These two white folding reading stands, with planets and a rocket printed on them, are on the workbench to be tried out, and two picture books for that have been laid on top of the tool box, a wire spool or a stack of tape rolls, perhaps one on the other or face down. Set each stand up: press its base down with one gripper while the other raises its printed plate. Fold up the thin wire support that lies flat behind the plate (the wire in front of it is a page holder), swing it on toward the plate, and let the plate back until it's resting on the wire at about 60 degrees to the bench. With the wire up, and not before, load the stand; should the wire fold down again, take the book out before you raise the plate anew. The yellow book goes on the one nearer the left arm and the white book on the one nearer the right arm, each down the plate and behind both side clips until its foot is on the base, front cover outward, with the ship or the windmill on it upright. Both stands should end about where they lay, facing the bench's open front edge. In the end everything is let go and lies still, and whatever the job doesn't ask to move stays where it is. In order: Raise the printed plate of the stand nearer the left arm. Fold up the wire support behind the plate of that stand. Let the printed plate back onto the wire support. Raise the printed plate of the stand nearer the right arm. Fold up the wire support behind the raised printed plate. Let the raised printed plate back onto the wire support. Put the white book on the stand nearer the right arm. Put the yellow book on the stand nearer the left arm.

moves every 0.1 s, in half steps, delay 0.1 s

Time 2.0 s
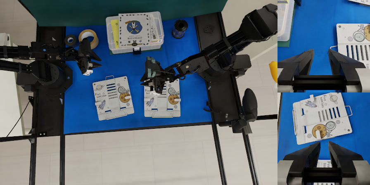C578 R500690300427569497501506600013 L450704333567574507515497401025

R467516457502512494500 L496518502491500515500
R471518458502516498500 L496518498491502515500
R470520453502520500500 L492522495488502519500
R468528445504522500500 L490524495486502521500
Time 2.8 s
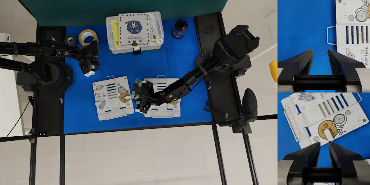C578 R491708286435574518527500596013 L445714330547588493514485402025

R486514453505516508500 L495512492487504513500
R488512455505516512500 L493514487483504515500
R488514455505520514500 L489516485480506518500
R490514455505518514500 L489514485481506516500
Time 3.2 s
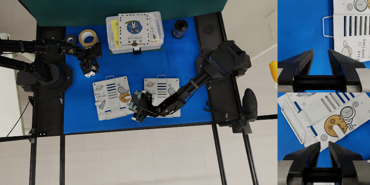C578 R490717278436571529539497592013 L443719328535592482514476404025

R493496465503510512500 L490512479474506518500
R494482477501506512500 L488512473468506517500
R491470487499502510500 L492506479477504512500
R491466491497500508500 L496502482477504510500
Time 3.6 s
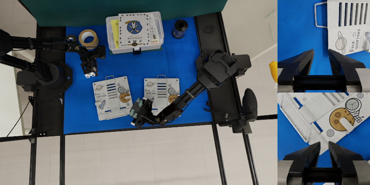C578 R490722275436569534544496590013 L440722324525592468514464408025

R493464491497500508500 L498500480475506510500
R495464492497500508500 L496498480473506510500
R495462494497500508500 L501494488482502504500
R495462492497500508500 L503492490484502503500
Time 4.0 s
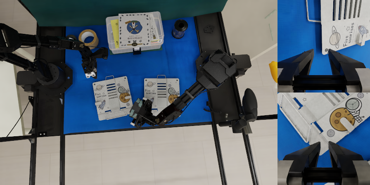C578 R489722275436568535544496590013 L439723320517587454516452414025

R495466494498500506500 L503490486482504501500
R497470494498498506500 L501490484478504502500
R496476496 L501492486480502502500
R498486498 L503490488482502501500
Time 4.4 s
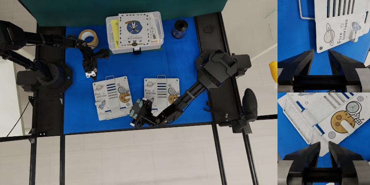C578 R489718274434567534544498590013 L438723318513582444516443420025

R502494498 L505490490484502501500
L504490494490502499500
L504492498494502498500
L506492500
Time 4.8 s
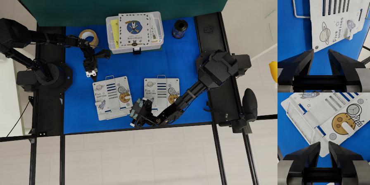C578 R489717273433567534544499590013 L438723316511579439517438423025

L506490500
L504490500
L504492500
L504492500
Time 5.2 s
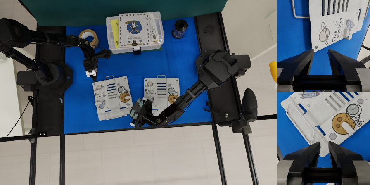C578 R489717274433567534544498590013 L438723316511578438516437424025

L504494502
L502494502
hold
hold
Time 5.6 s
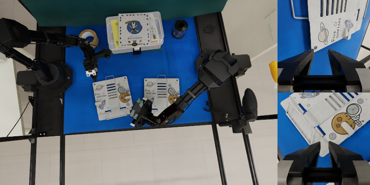C578 R489718274433567534544498590013 L439722316512578438515437424025

hold
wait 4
R498518500 L500508498
R496534500 L500516496
R494562500500500500500 L500536496502498500500
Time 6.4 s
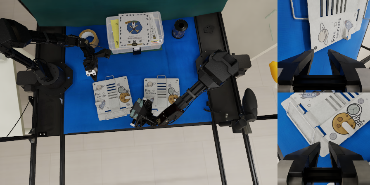C578 R488717273433566533544500590013 L439722317512578438515437424025

R494590500 L499552490
R498578504 L495542490
R501562506 L491538485
R503552506 L491538487
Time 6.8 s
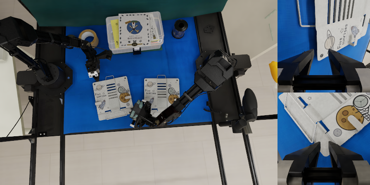C578 R488726272432566532544502590013 L441728317515579440514438423025

R505554510 L490532481500502504500
R505550508 L490522479
R505542506 L488514475
R505534506 L490512475
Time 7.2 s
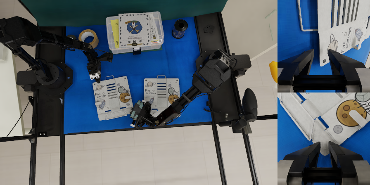C578 R488731272432566532544502590013 L442732315515579440514439422025

R503528508 L488510479498500506500
R503526506 L487508483
R503524506 L487506489500500506491
R503522506 L485506493500500506491
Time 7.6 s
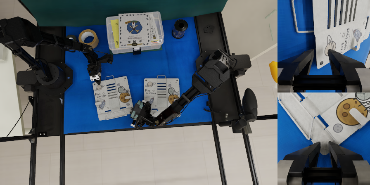C578 R488732273432566532544502590013 L442732314515579440514438422021

R503526508 L484496499500500506486
R503518506 L486486505498500504490
R503516506 L488464501500500504488
R504514504 L492450495502498504493
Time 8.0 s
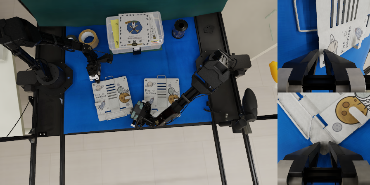C578 R488733273432566532543500590013 L441730314513579440515439422006

R504514504 L499434488510500503500
R502512504 L503424484516502503500
R502512504 L506422476524504504500
R504512504 L506426470528504504500
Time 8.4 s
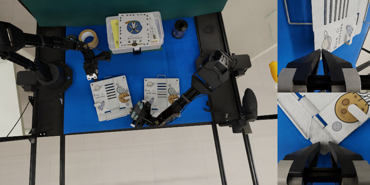C578 R488733273432565533543500590013 L440719312512583445518444419000

R504512502 L509430461532504505500
R504512504 L512434457536504505500
R504512504 L516438451538504505500
R502512504 L516440449540504505500
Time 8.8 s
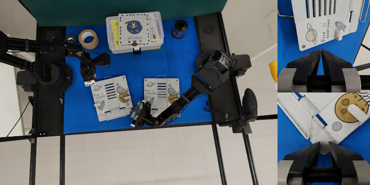C578 R488733273432565533543500590013 L441705304507593465520464409000

R504514504 L519444443540504505500
R504514502 L521448442540504503500
R504512504 L521458438538504505500
R504512504 L522464434536504505500
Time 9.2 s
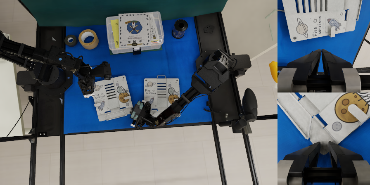C578 R488733273432565533543500590013 L443695294502599487521487403000

R504514504 L522470430530502504500
R502512504 L524474426526502502500
R504512504 L524480424518502501500
R504512504 L525486422512502499500
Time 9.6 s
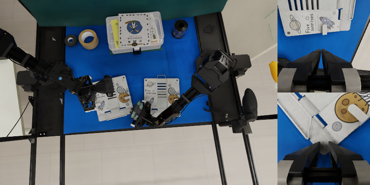C578 R488733273432565533543500590013 L446691283498600501520501402000

R504514504 L522492432506500499500
R504514504 L519496441
R504512502 L515498465502498498514
R502512504 L512498479502498496514
